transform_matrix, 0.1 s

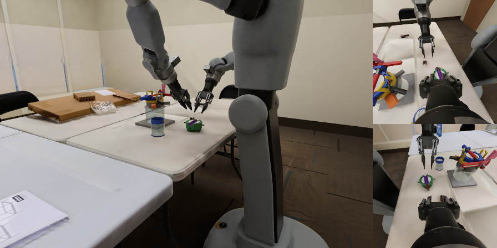R 330 -133 66, 7 64 -76, 99 -14 -2, 45. L 312 9 114, -17 -59 -79, -97 24 3, 32. Camera -246 975 371, 49 -82 -29, -86 -51 0
right matrix: 0.122 0.990 0.073 0.330 0.752 -0.140 0.645 -0.133 0.648 -0.024 -0.761 0.066; gripper: 0.045
left matrix: -0.177 -0.970 -0.169 0.312 -0.773 0.243 -0.586 0.009 0.609 0.027 -0.793 0.114; gripper: 0.032

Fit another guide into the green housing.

right matrix: 0.149 0.985 0.092 0.342 0.786 -0.174 0.593 -0.137 0.600 -0.016 -0.800 0.066; gripper: 0.046
left matrix: -0.127 -0.977 -0.173 0.317 -0.736 0.210 -0.644 0.013 0.665 0.046 -0.745 0.117
